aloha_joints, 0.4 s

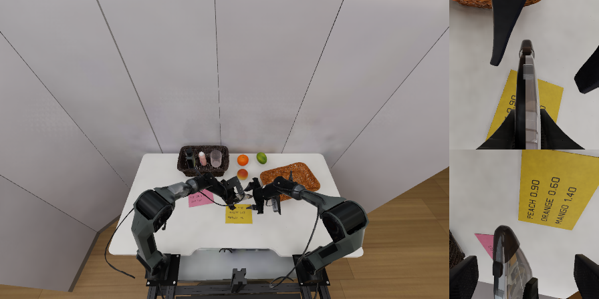R joints 25 92 -47 44 35 76, 263 -79 136, 12 55 -83, -98 -7 -19, 79. L joints -36 107 -62 -53 37 73, 266 -24 134, 2 -61 -79, -94 -27 19, 15. Camera -123 22 972, 64 1 -77, 1 -100 -1
[-0.630, 1.868, -1.082, -0.924, 0.653, 1.281, 0.15, 0.434, 1.604, -0.821, 0.772, 0.609, 1.321, 0.79]

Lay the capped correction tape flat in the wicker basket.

[-0.625, 1.992, -1.218, -1.057, 0.783, 1.043, 0.00, 0.451, 1.460, -0.658, 0.725, 0.359, 1.239, 0.80]
